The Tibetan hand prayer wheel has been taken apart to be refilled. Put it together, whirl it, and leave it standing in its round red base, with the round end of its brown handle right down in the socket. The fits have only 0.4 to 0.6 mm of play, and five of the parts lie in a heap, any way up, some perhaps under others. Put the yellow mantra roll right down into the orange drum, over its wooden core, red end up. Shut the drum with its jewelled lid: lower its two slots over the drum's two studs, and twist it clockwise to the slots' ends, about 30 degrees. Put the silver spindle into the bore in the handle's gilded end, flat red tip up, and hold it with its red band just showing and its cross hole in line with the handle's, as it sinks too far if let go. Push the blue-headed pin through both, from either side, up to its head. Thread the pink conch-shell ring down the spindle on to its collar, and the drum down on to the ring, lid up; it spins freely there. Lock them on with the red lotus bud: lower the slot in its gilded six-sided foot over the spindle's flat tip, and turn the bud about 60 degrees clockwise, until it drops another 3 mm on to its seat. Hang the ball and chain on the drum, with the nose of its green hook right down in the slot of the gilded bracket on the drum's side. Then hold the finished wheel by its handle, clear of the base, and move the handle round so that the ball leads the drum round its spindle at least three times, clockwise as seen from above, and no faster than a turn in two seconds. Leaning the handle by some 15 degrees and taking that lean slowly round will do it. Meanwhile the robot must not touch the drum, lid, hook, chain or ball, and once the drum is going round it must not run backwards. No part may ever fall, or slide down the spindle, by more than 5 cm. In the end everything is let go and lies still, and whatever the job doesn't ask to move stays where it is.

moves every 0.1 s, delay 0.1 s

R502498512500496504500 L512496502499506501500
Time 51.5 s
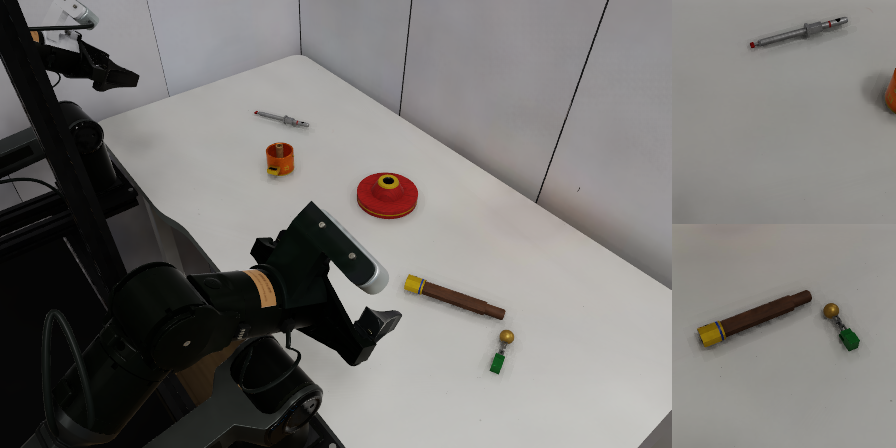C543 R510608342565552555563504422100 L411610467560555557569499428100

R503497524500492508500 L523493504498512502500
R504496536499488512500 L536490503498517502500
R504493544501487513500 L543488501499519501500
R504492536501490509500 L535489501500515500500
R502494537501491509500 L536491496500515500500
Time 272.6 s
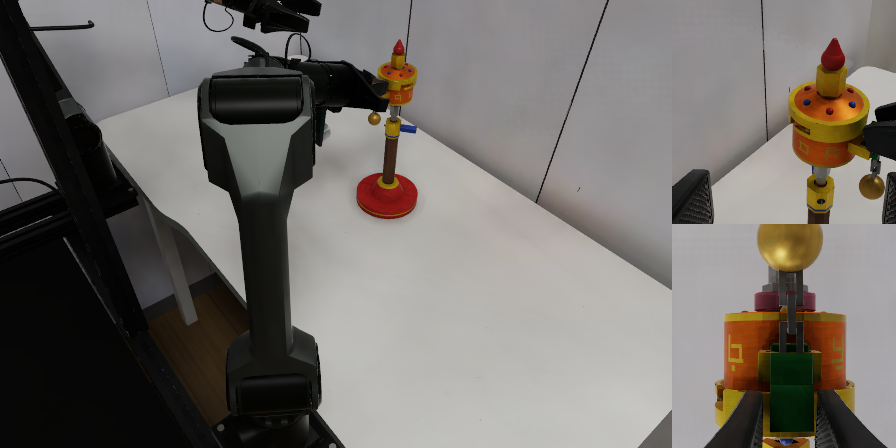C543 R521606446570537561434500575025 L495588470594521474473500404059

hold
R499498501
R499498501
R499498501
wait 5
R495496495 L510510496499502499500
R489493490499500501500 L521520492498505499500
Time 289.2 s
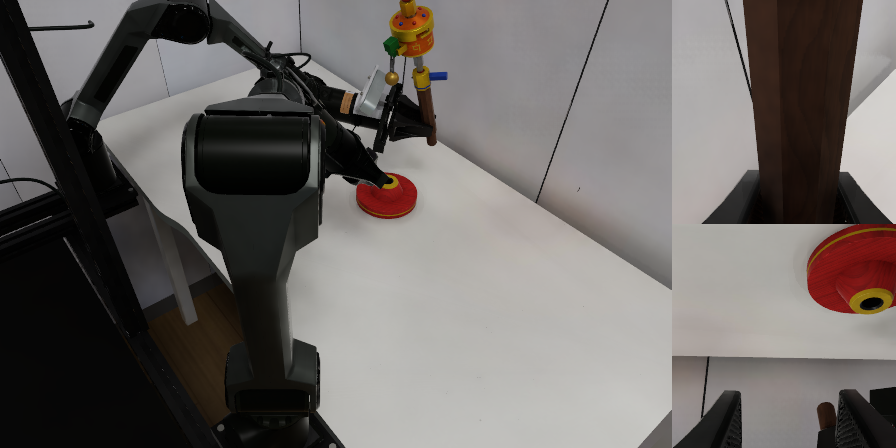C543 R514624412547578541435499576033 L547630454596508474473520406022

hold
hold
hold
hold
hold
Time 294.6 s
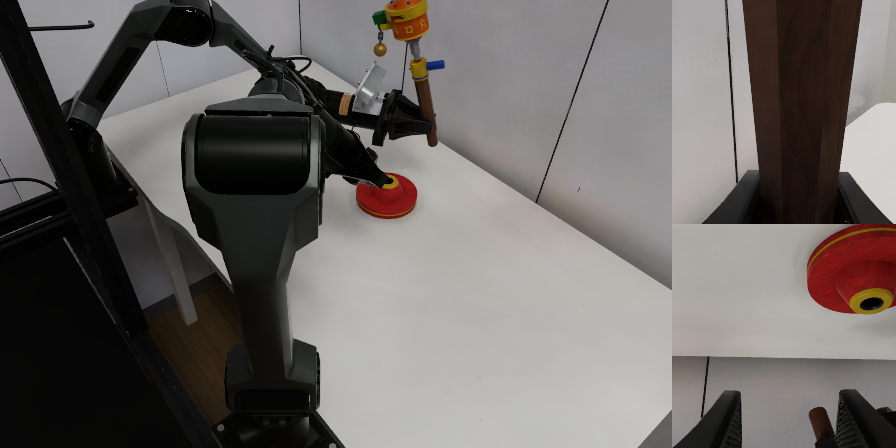C543 R514624412547578541435499576033 L547628453596501472472499404022

L501498500
L501497500
L501497500
L501497500
L501497499
L501498499
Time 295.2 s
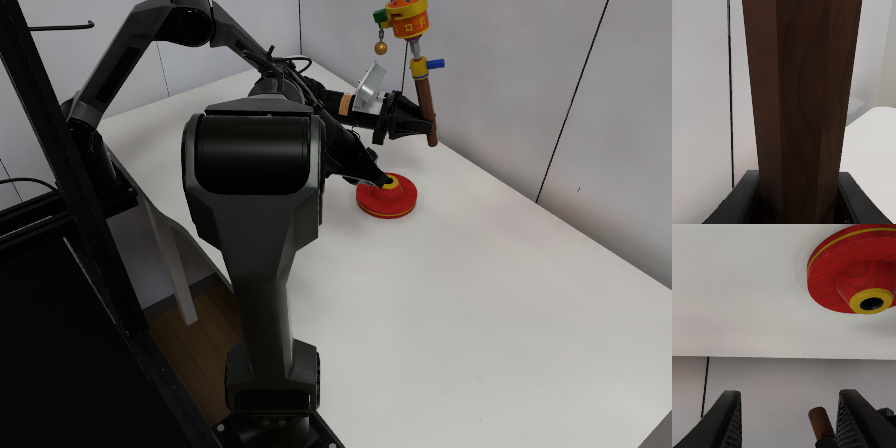C543 R514624412547578541435499576033 L547628454596501472472497404022

hold
hold
hold
hold
hold
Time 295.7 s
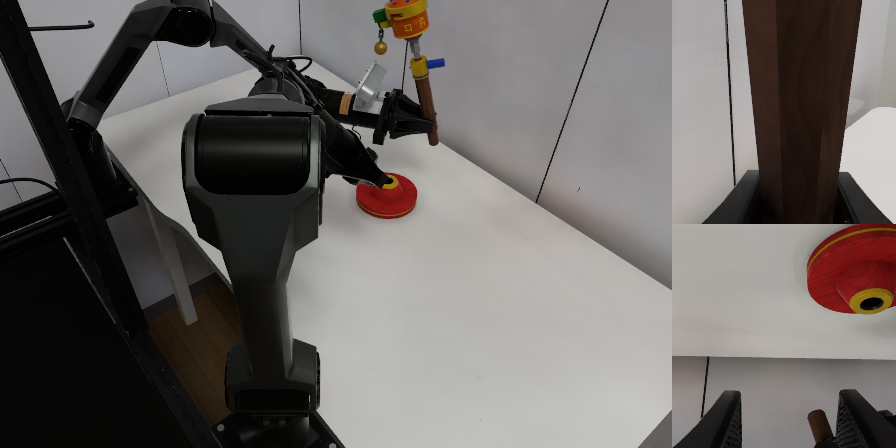C543 R514624412547578541435499576033 L547627453596500471471499404022

L500500501499500501490
L500499501498500501490
L500500500497500502490
L500500500495501503490
L500501499493501504490
L500502499493501505490
L499505499492501507490
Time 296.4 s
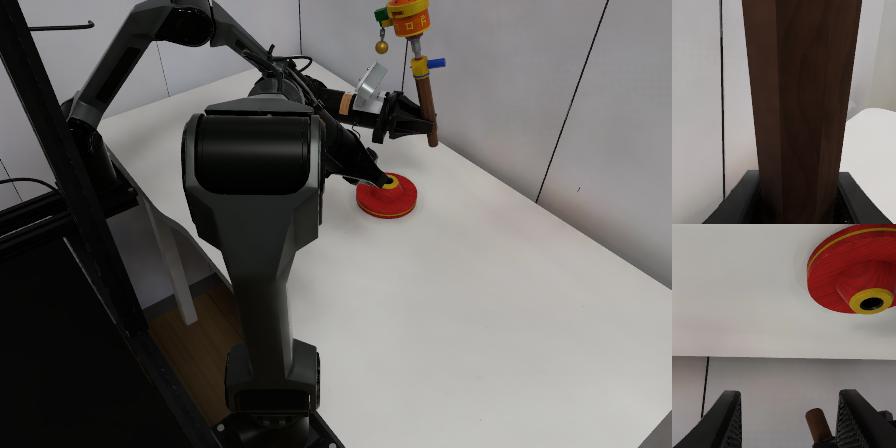C543 R514624412547578541435499576033 L547628453595501470470494405022

L499506499492501509490
L499509499492502512490
L498511498493502514490
L497513498495502516490
L497514498498502516490
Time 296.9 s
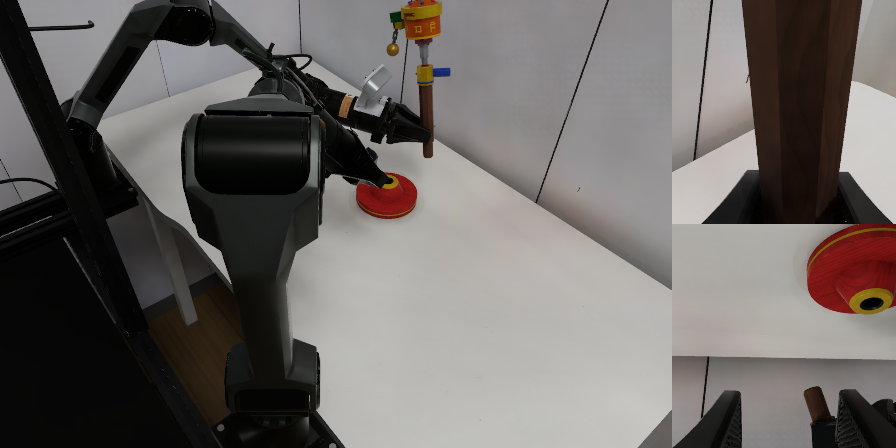C543 R514624412547578541435499576033 L546633452594512467470477407022

L496515498502502516490
L495516499505502516490
L494516500508501515490
L494515501511502514490
L494512504514501512490
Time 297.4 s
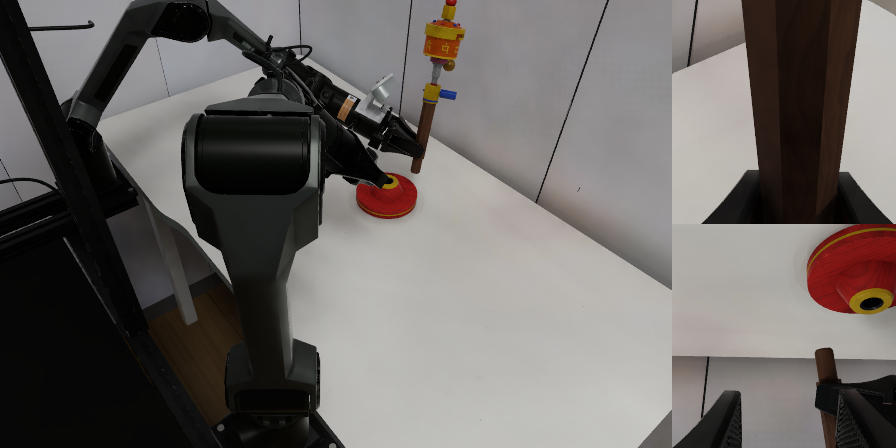C543 R514624412547578541435499576033 L544642451587534464474471408022

L495510505516501510490
L497507507518501506490
L499504508520502503490
L501500508520502500490
L503496509520501497490
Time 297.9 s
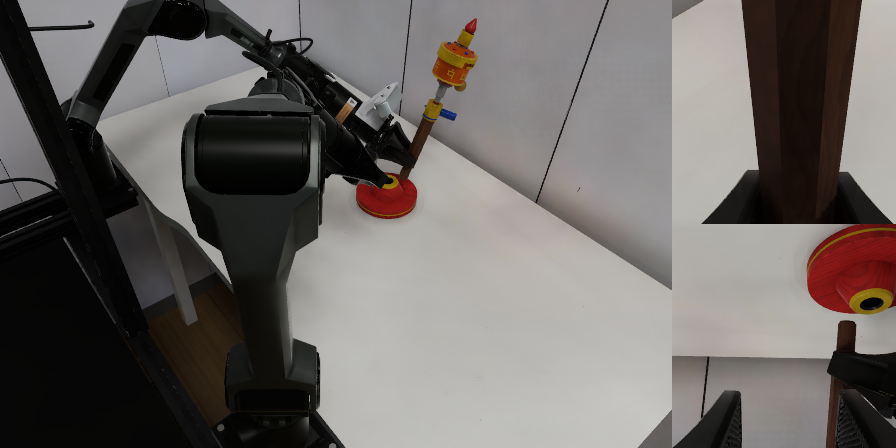C543 R514624412546578541435499576033 L541649453580552470473487405022

L505491509519501493490
L507487509519500490490
L508483507515500488490
L508482505512500487490
L508479503508499485490
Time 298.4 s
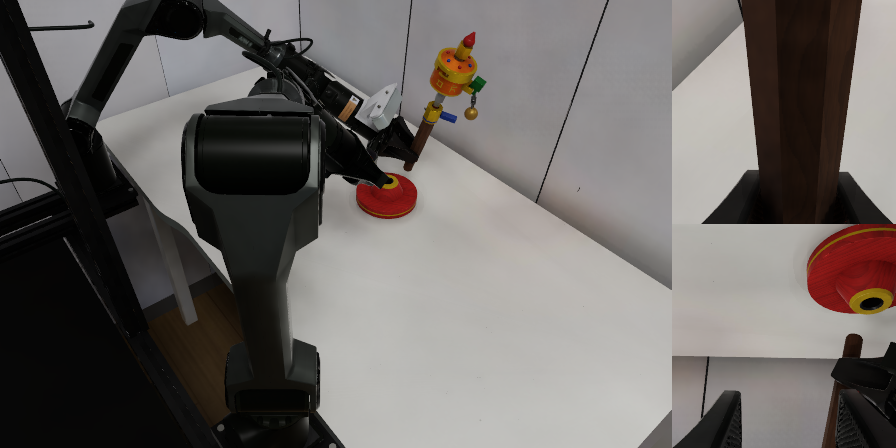C543 R514624412546578541435499576033 L543647457584550479468515406022

L508477502505499483490
L507473498500500482490
L507471496497501481490
L505472494492501482490
L503474495490501483490
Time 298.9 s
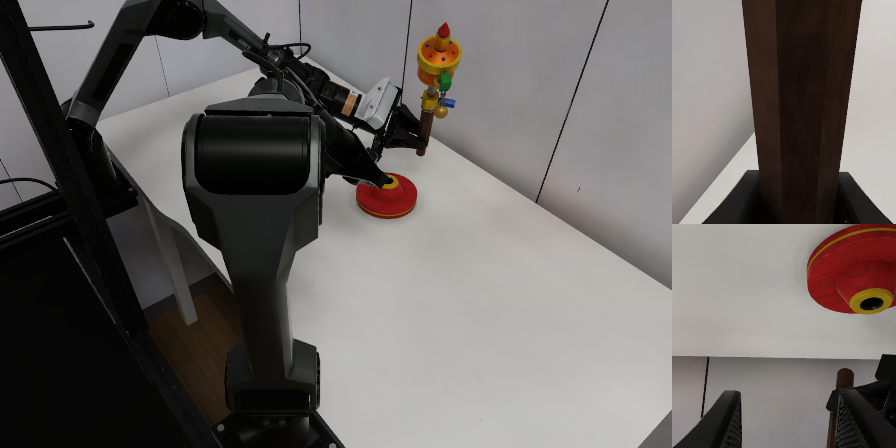C543 R514624412546578541435499576033 L546638457593531480471530409022

L501478495486501485490
L500480496484502487490
L499483496481502490490
L498485498479502493490
L498489498477502496490
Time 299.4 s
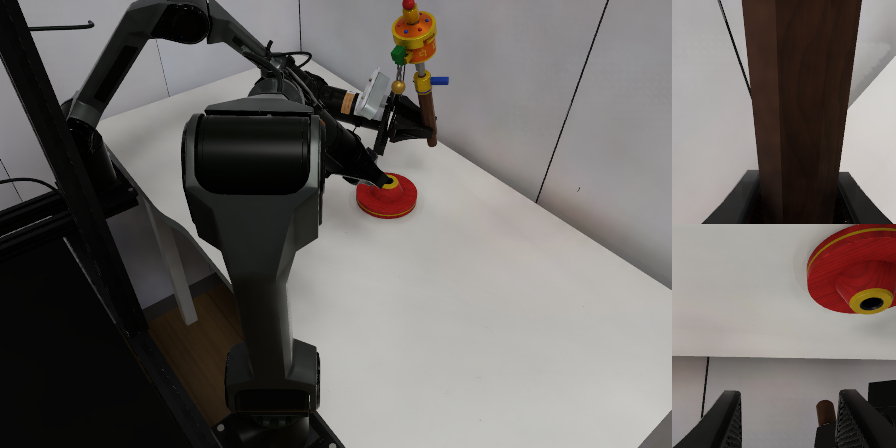C543 R514624412546578541435499576033 L548630454596509473472523407022

L498492499477502499490
L498496499478502503490
L499500500480502505490
L499502499483501507490
L499504498486502508490
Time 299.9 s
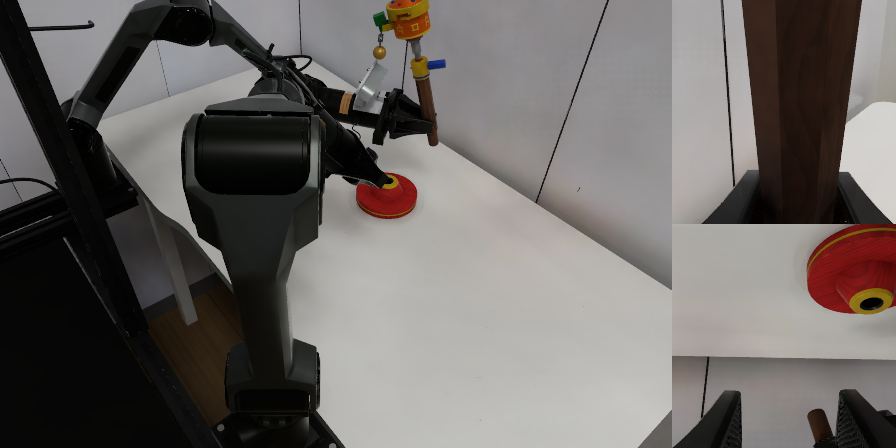C543 R514624412546578541435499576033 L547628453596502470471497404022

L499506498490502508490
L499507498492502508490
L499506499495501507490
L500504499497501507490
L500502500499500505490
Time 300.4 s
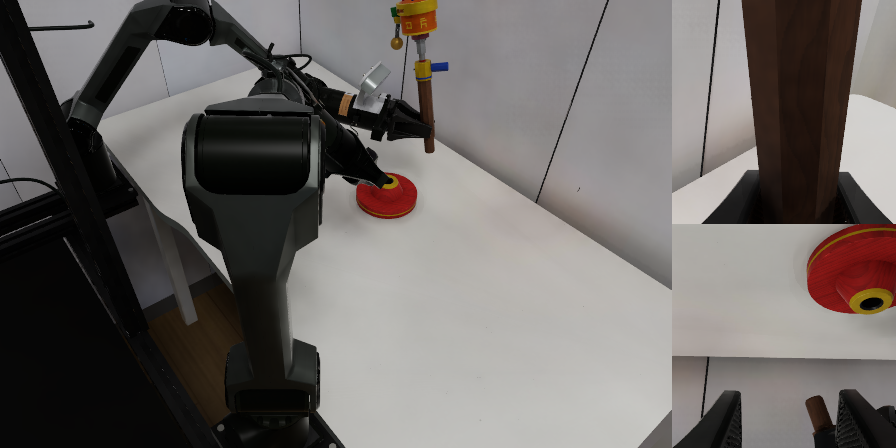C543 R514624412546578541435499576033 L547631452594507468470480407022

L500500500500500503490
L500497501
L500495501
L500495501
L500494501
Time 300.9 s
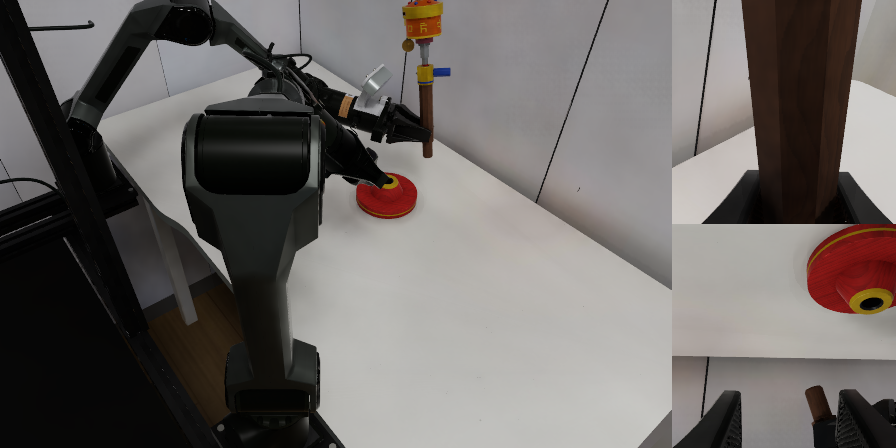C543 R514624412546578541435499576033 L546632452594511467470477407022

L500494501
L500495500
L500496500
hold
hold
hold
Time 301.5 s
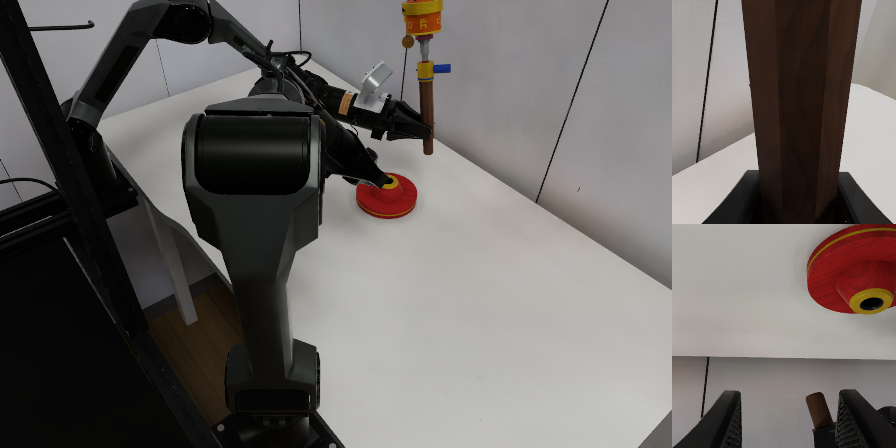C543 R514624412546578541435499576033 L546631452594510468470478407022

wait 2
L500501500
L500502500499500502490
L500503499499500503490
L499505499498501505490
L499507499498501507490
L499509498498501508490
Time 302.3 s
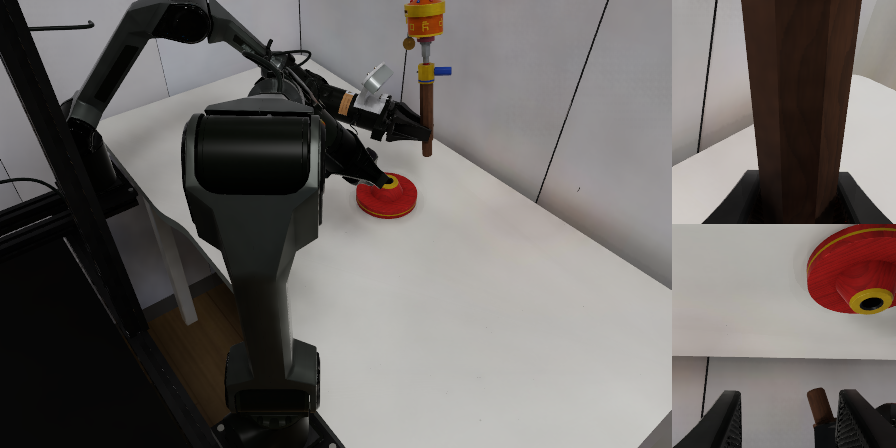C543 R514624412546578541435499576033 L546632452593514467471477407022

L498511498499501510490
L497513498499501512490
L496516498502502514490
L495518498504502515490
L495520500507502514490
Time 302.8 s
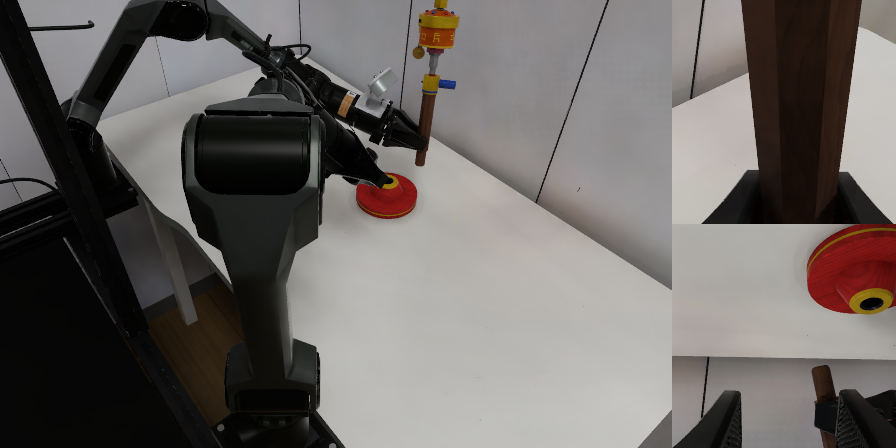C543 R514624412546578541435499576033 L545638451589528465472473408022

L494520501510501514490
L495518504512501512490
L495516505514501510490
L497512505516501506490
L499509506517501503490
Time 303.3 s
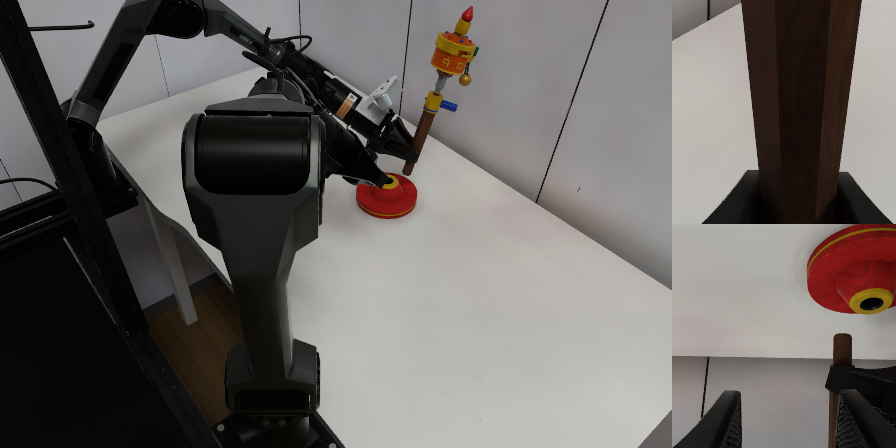C543 R514624412546578541435499576033 L542646453582548469473483405022

L502504506517501500490
L504501507517501497490
L506495507516500493490
L507491506514500491490
L508488504511500488490
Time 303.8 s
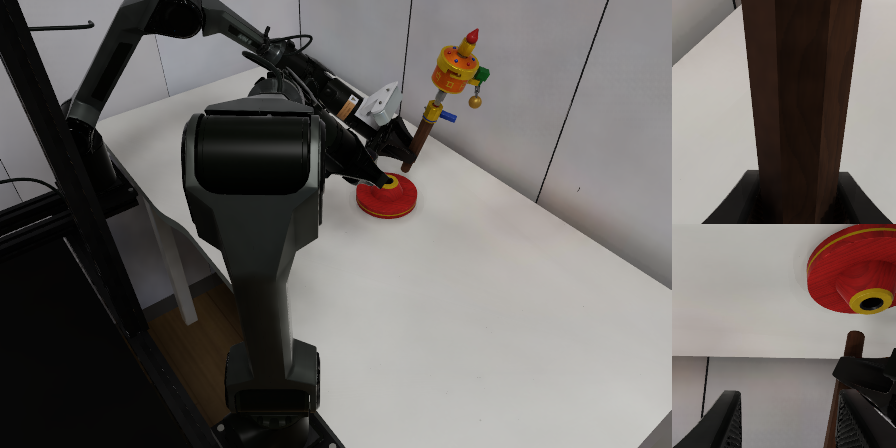C543 R514624412546578541435499576033 L542647456582552478468509406022

L508487501507500487490
L508485500503499485490
L507482498500500484490
L507479495495501483490
L506478493492501482490
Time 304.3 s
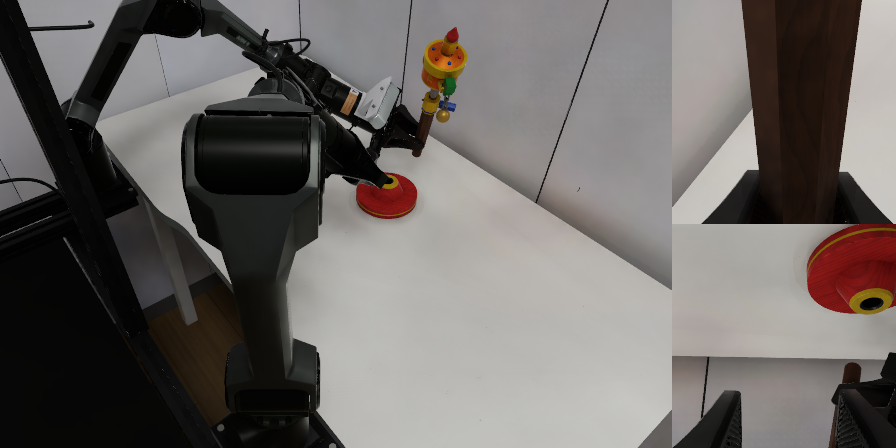C543 R514624412546578541435499576033 L545640458591538482470530410022

L504480493488501483490
L502483494485501485490
L501486495481502488490
L500487495479502490490
L499490496477502493490
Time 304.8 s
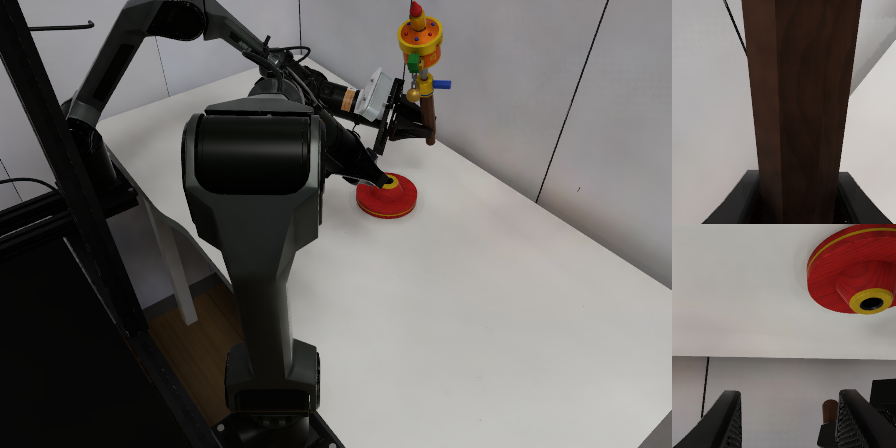C543 R514624412546578541435499576033 L547630455596514476472530409022

L498492497475502495490
L498496497475502499490
L498500498475503502490
L499505498476503506490
L499508498477502508490
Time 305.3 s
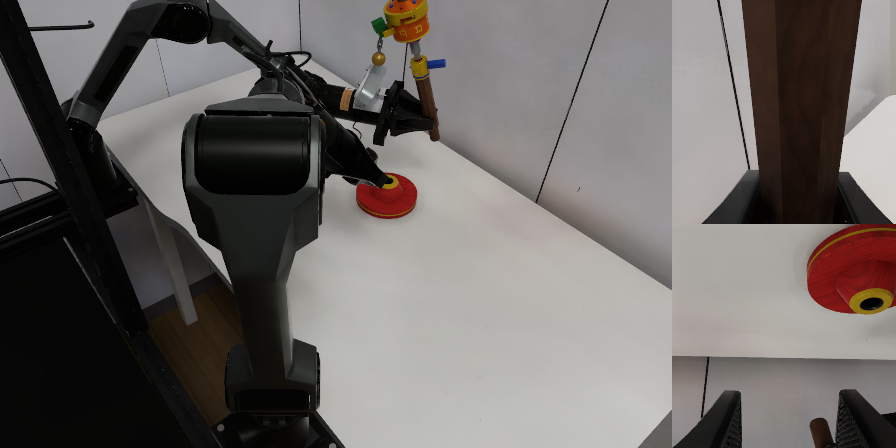C543 R514624412546578541435499576033 L547626453596502471471509405022

L499513497480503511490
L499516496482503513490
L498520496486503516490
L498523496489502517490
L498521497493502517490
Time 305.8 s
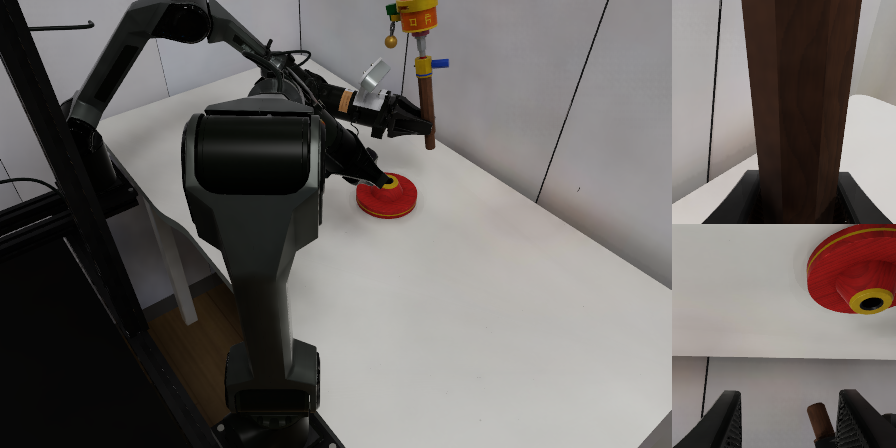C543 R514624412546578541435499576033 L546630453594509468470482406022

L498517497496502514490
L498510498498501509490
L498507498499501507490
L498506499500501507490
L499505499500501506490
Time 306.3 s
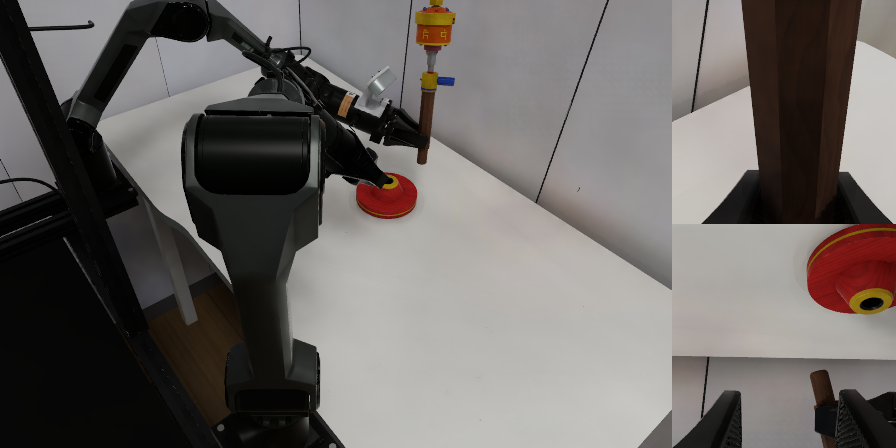C543 R514624412546578541435499576033 L545636452591523466472473408022

L499505500501501505490
L499505500502500505490
L499504500501500504490
L500502500501500503490
hold
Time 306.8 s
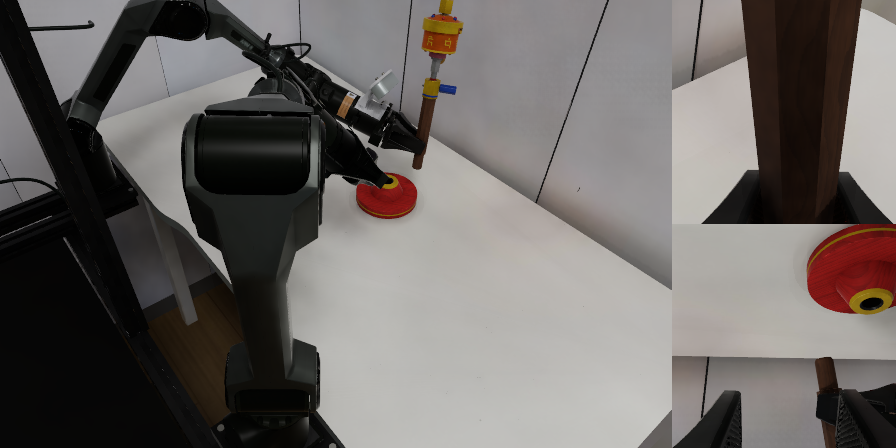C543 R514624412546578541435499576033 L544639451589531465473473408022

hold
L501498501
L501497501
L501498501
hold
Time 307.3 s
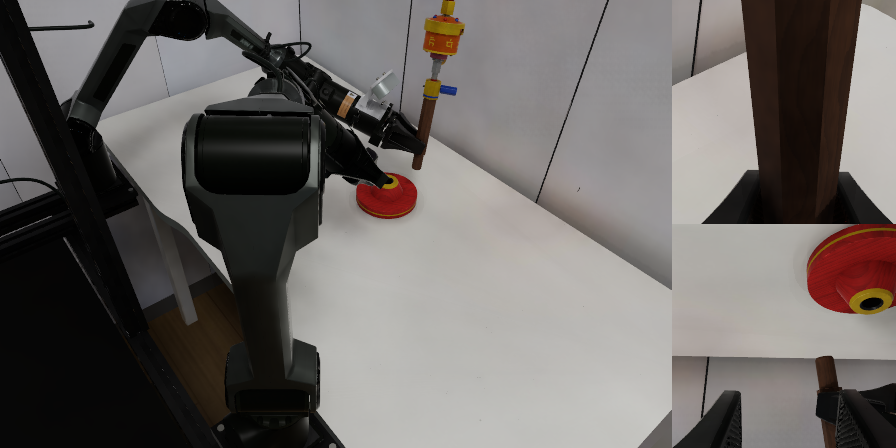C543 R514624412546578541435499576033 L544639451588531465473473408022

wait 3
L500500501502500499490
L500500501504500498490
L501500501507500496490
L502499501509500496490
L502499502509499495490
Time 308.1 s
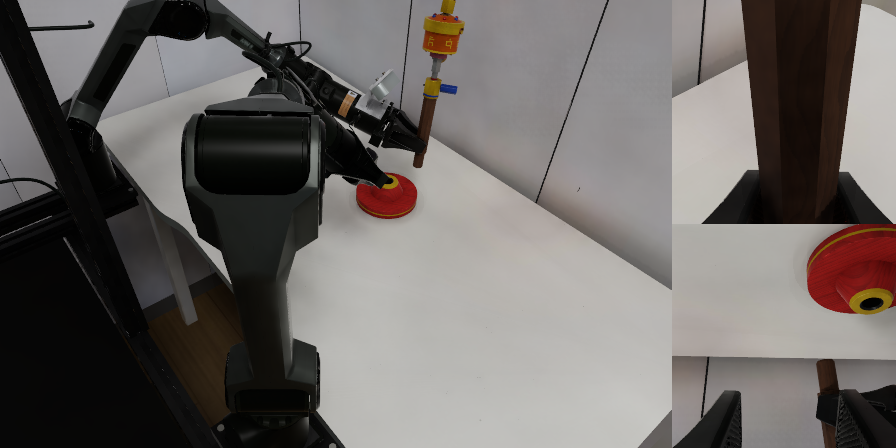C543 R514624412546578541435499576033 L545638452589531466472479406022

L501500501509499496490
L501500500509499496490
L500501499508500496490
L497502497507500496490
L495504497506500497490
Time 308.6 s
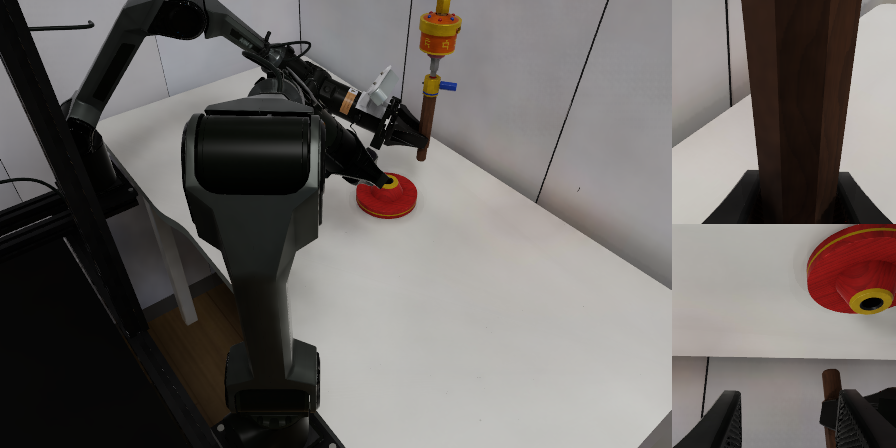C543 R514624412546578541435499576033 L546637455591529471472495404022

L487510497503500498490
L480514496
L477515495
L478513497
L482509498497500499490
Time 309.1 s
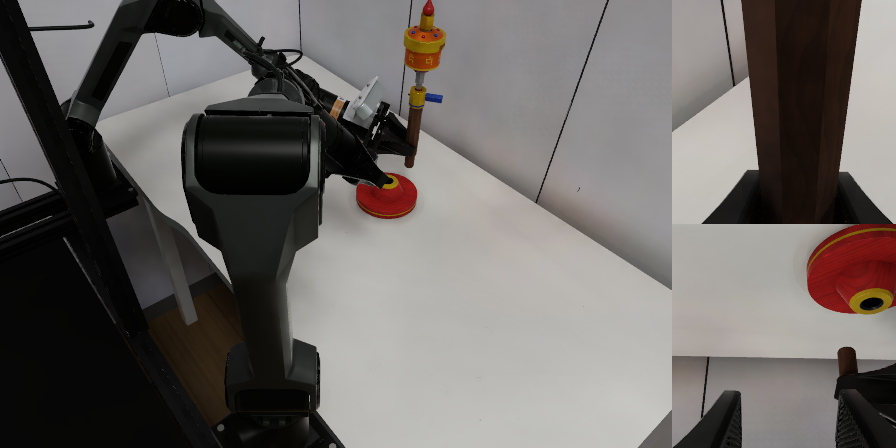C543 R514624412546578541435499576033 L540642454591530473471502404022

L486506499497500499490
L489504499496500499490
L490504498496500499490
L490504497496500499490
L490505497496499499490
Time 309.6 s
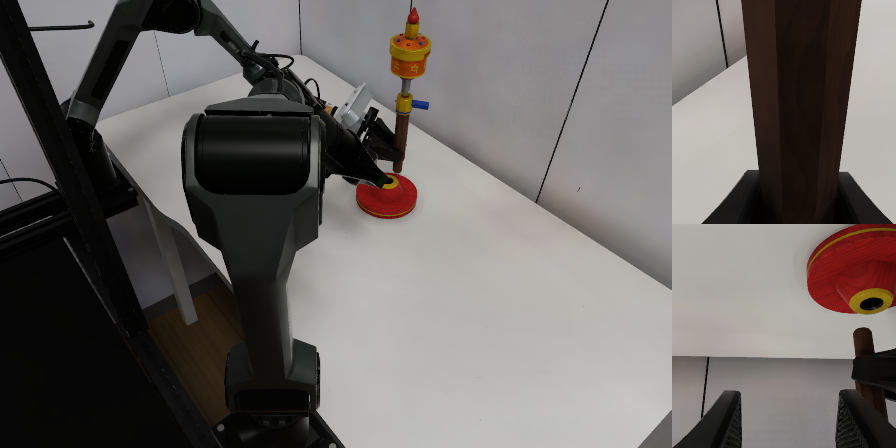C543 R514624412546578541435499576033 L535644454591530472470502405022

L490505498496499499490
L491504498496499499490
L493502498496500499490
L496501498497500499490
L497500498496500499490
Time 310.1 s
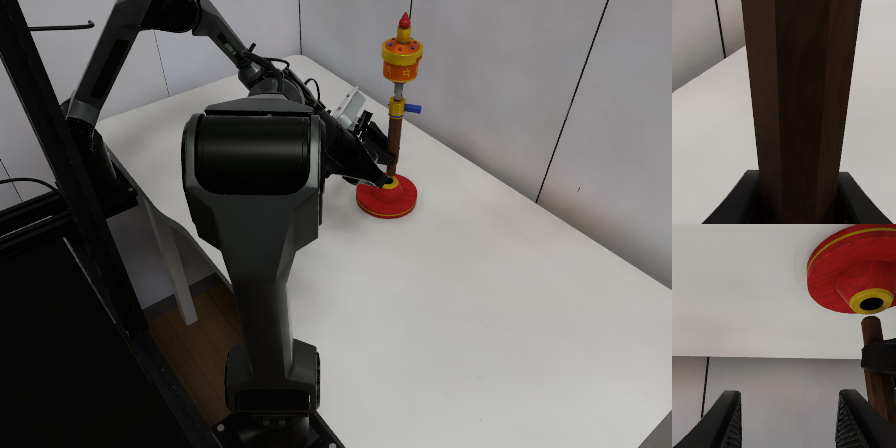C543 R514624412546578541435499576033 L532646453591530472470502405022

L497500498496500500490
L497500498496500500490
L497501498496500500490
L498501498497500500490
L498501498
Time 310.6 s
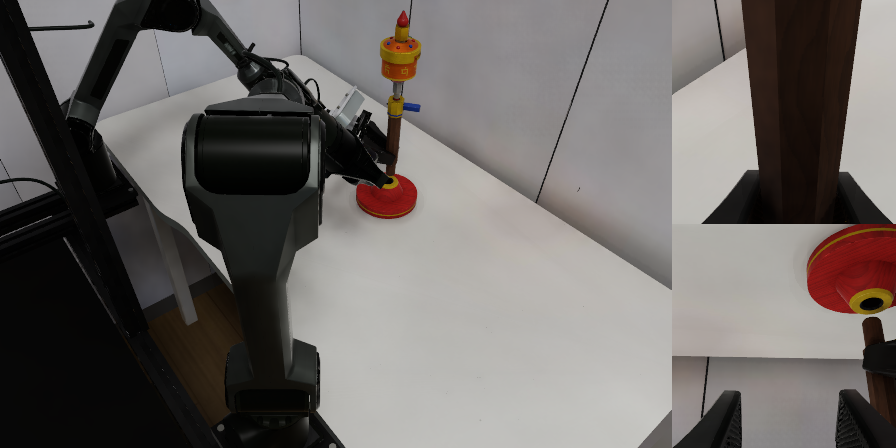C543 R514624412546578541435499576033 L532645453592529472470502405022

hold
hold
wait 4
L500504501
L500507501500500501490
L499509501501500502490
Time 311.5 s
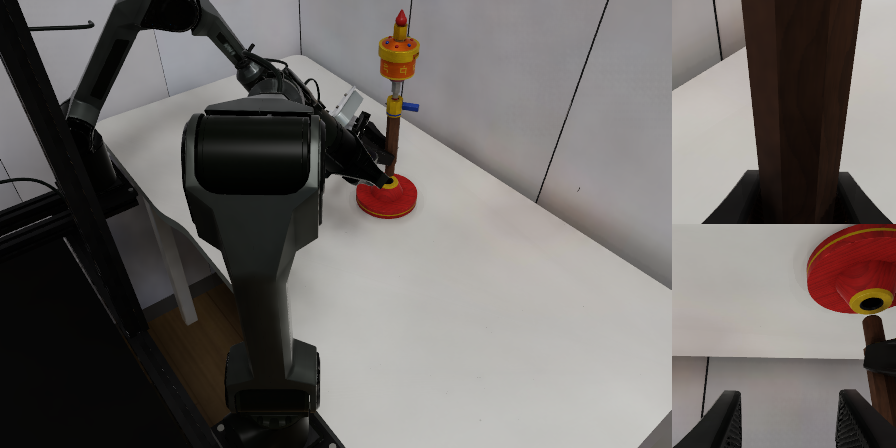C543 R514624412546578541435499576033 L531646453592528472471500404022

L499511500
L500512500
L500511500
L500508501
L500505501
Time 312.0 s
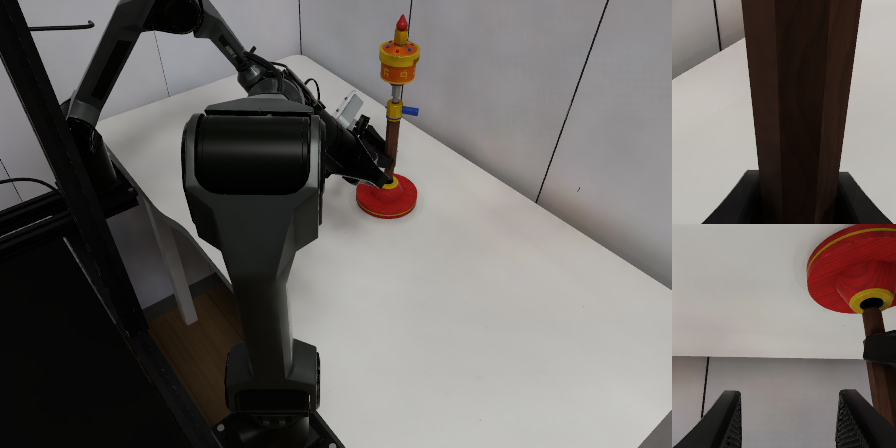C543 R514624412546578541435499576033 L531648453591529472471499404022

L500504501
L500504500
L500504500
L500503500
L500502500
hold
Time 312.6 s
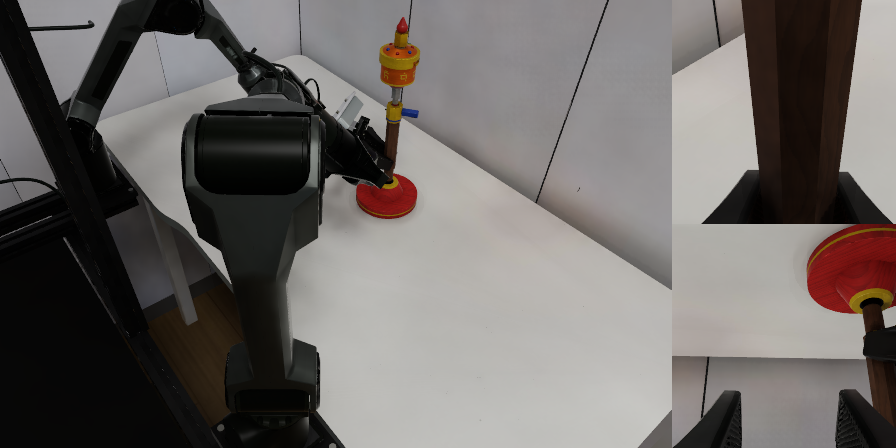C543 R514624412546578541435499576033 L531649453591530472471500404022

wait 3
L501501500
L501502501
L501503501
L501503501
L501502501
L501502501
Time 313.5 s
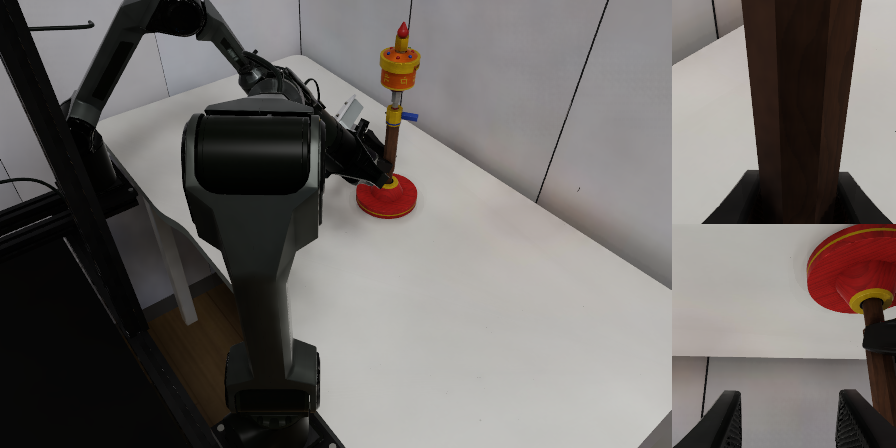C543 R514624412546578541435499576033 L531650453591531472470500404022

L501502500
L501503500
L501503500
L501504500
L500504500
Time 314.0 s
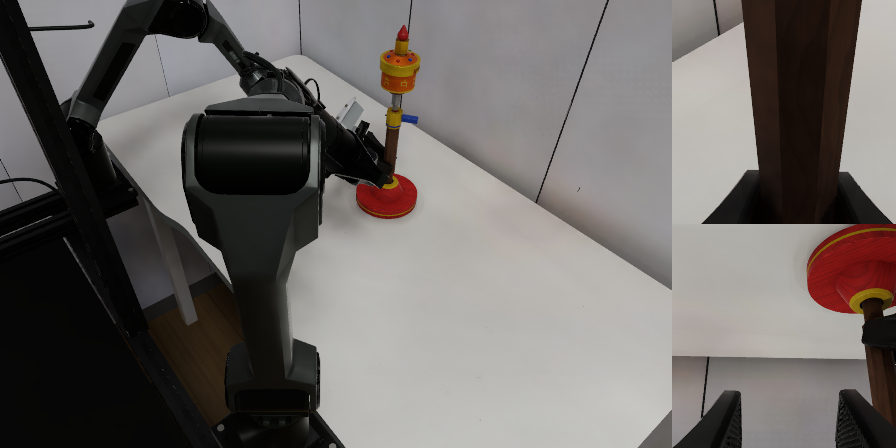C543 R514624412546578541435499576033 L531652453591531472471500404022

L500503500
L501502500
hold
hold
hold
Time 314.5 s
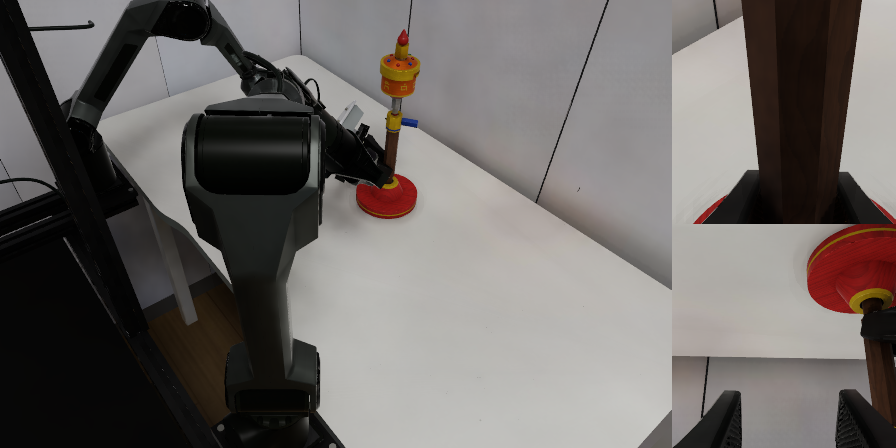C543 R514624412546578541435499576033 L531653453591531472471500404022

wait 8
L500502500
L500504500
L501507500
L501509500
L500511501
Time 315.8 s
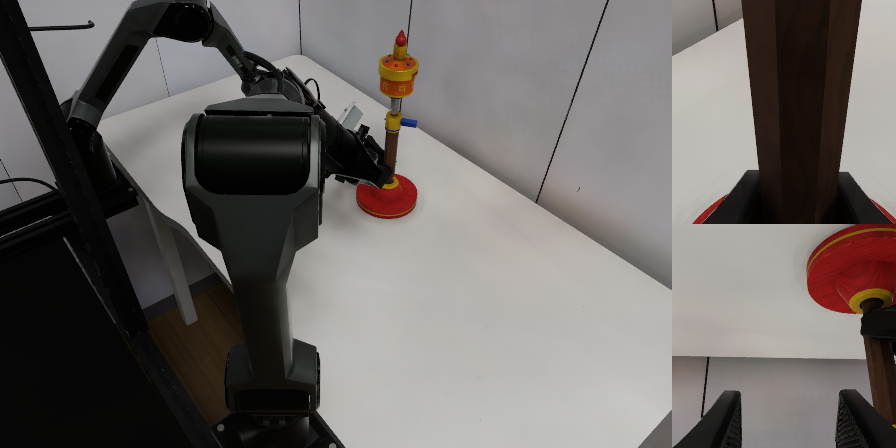C543 R514624412546578541435499576033 L531654453591530472470500405022

L500510501500500500490
L500506501
L500503500
hold
hold
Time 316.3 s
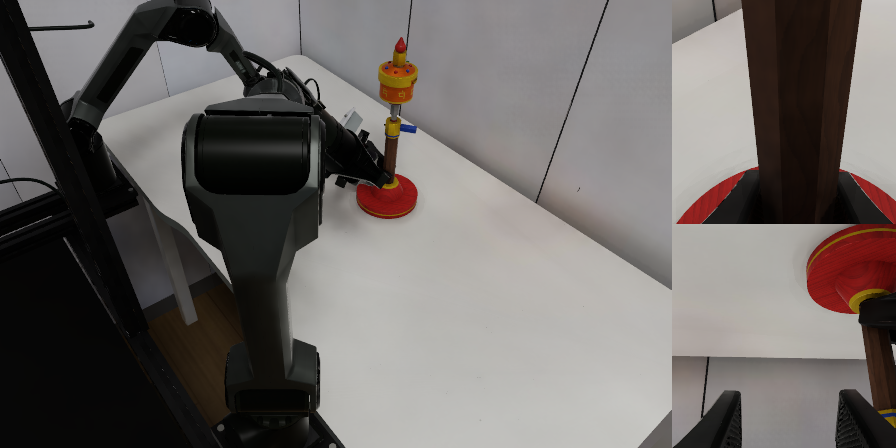C543 R514624412546578541435499576033 L531657453591529471470500405022

hold
L500501500500500500520
L500501500500500500520
L499503500500499501513
L495514501501499505500
L494518501501499506500
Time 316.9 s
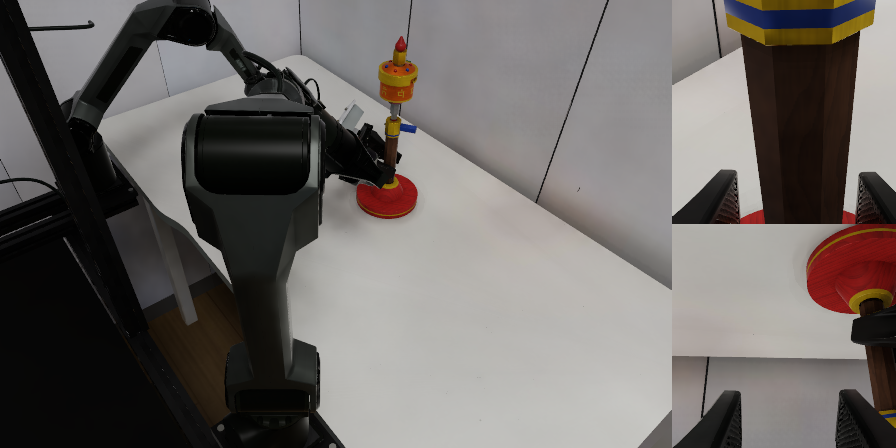C543 R514624412546578541435499576033 L533652453593523471470501405040

L494517500500499506500
L495514500500500505500
L496511500500500504500
L498507500
L498504498
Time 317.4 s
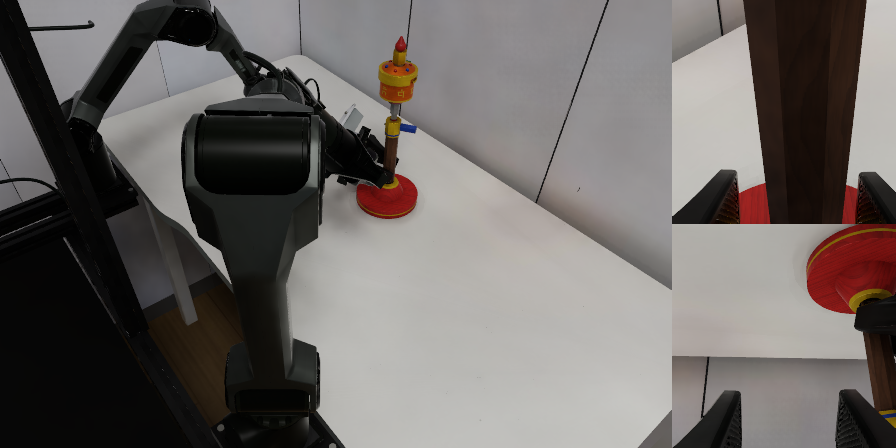C543 R514624412546578541435499576033 L532655454592528472471501404040

L499502498
hold
hold
hold
hold
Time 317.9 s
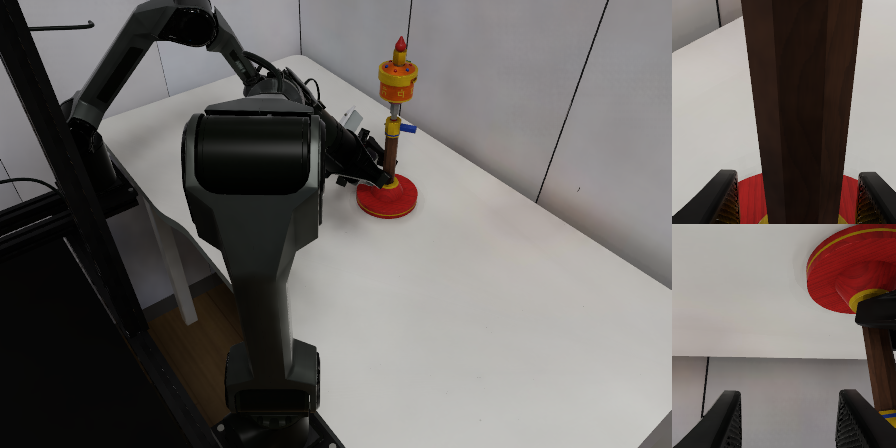C543 R514624412546578541435499576033 L531656454592529472471500404040

hold
R492488505504497499500 L493496503
R484476510507495499500 L485492506
R485475510508495499500 L486491506
R483468510510495499500 L484484508
R481464510511494499500 L481480508501500497500
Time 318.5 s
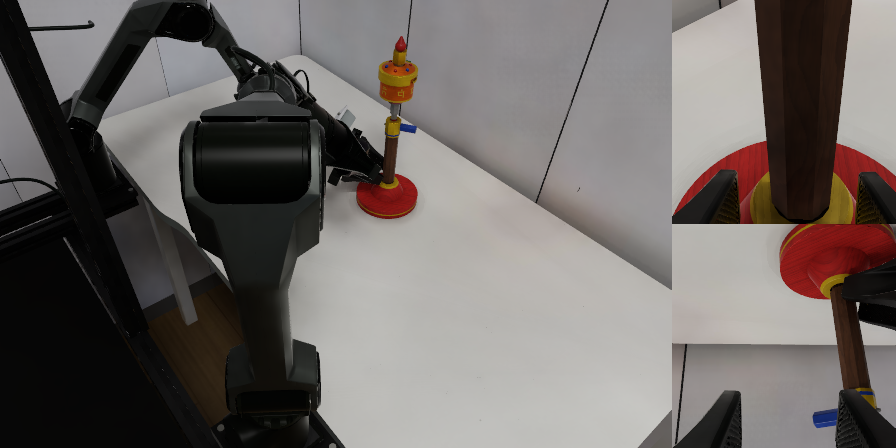C543 R510619414544576547431495572033 L527656455591531472471499404040

R480461510511494499500 L479480507501500497500
R479459509512494499500 L476479509501501497500
R478458507512494499500 L472478510501501497500
R479459505512494500500 L472478510501501497500
R479458503512494500500 L472480507502501497500
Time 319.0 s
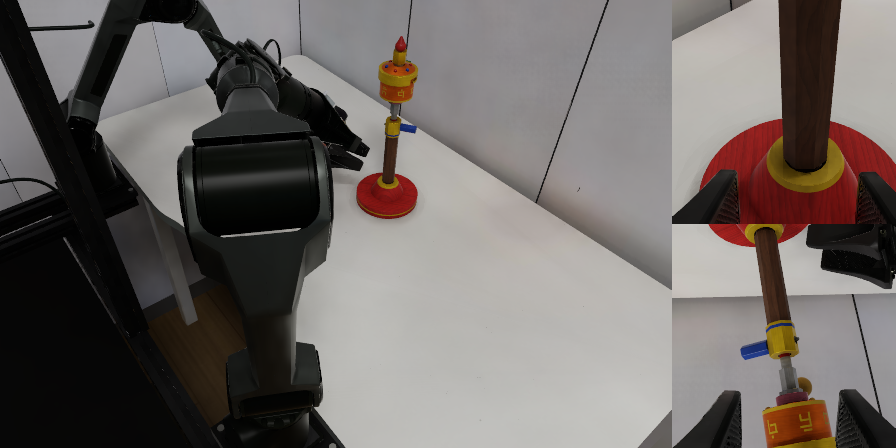C543 R501606418539568562424485564033 L517651459591531472471498404040

R481460501512495500500 L475481505501501497500
R483464500511495501500 L478483503501501497500
R487470499509496501500 L484485502501501497500
R490474499507497500500 L491489501501501497500
R491477499506498500500 L497491500501501497500
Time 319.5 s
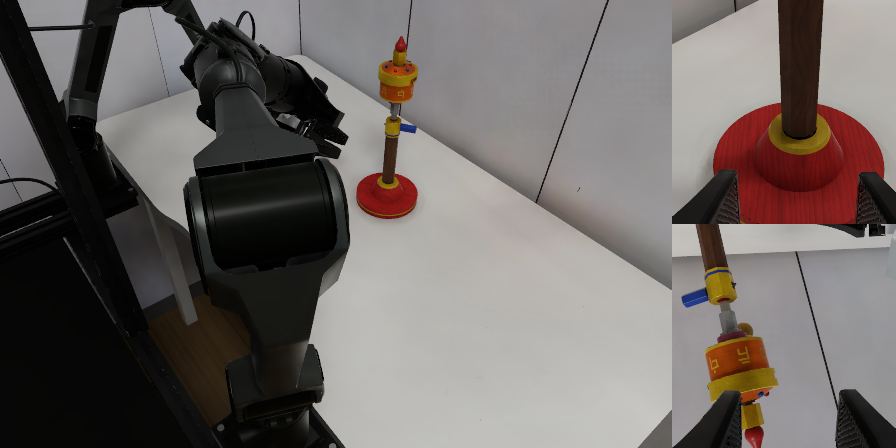C543 R494594418533560573420477556033 L507646461591531472471498404040

R493480499505498500500 L500492500501501497500
R495482499505499501500 L500492499501500497500
R495483499505499500500 L501492500501500497500
R495484499504499500500 L501493500501500497500
R496484498504499500500 L501494501
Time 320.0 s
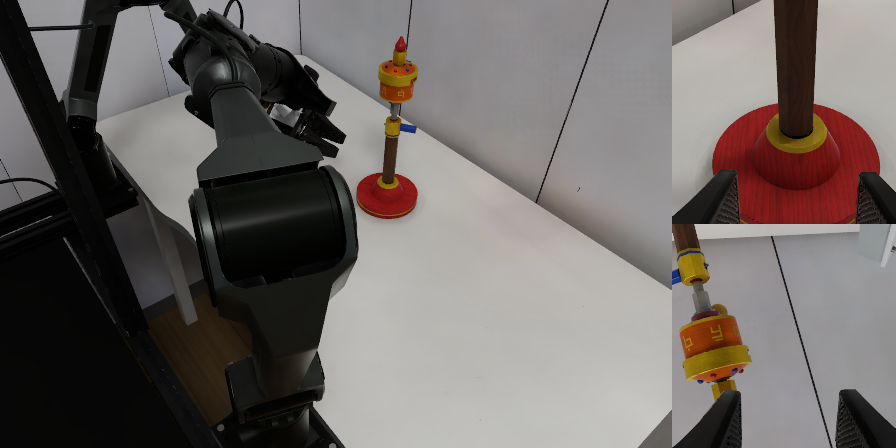C543 R491589418531556577419474552033 L507646461591530472471499404040

R497484498504499501500 L501496501
R498487499504499500500 L501498501
R498489499503500500500
R499491500
R500492500
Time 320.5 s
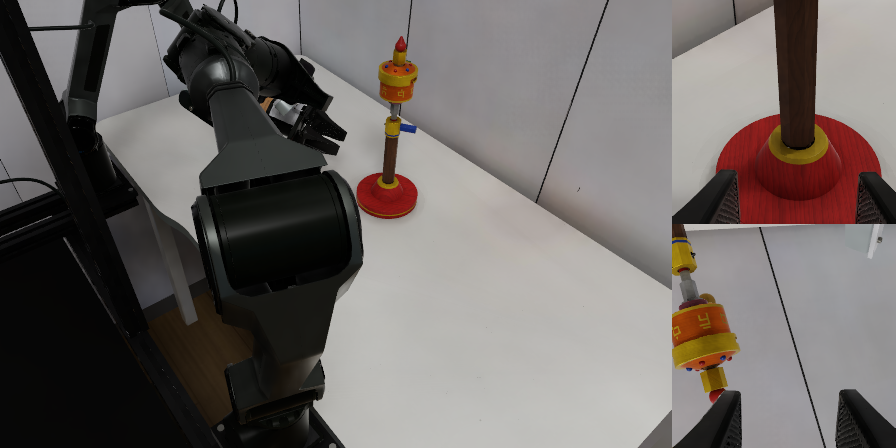C543 R490586417529555578418472550033 L507644461592528472471500404040

R501493500
R501493500
R500494500
R500496500
R500498500
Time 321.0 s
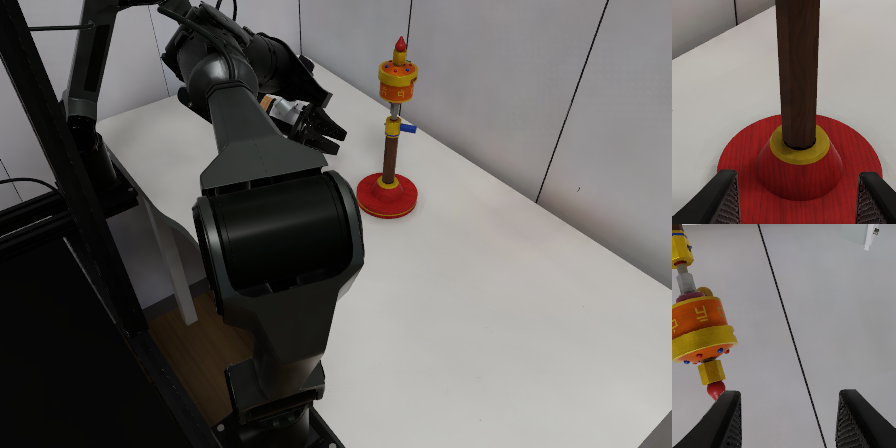C543 R490585417530553579418471550033 L507644461592528472471500404040

hold
hold
hold
hold
hold
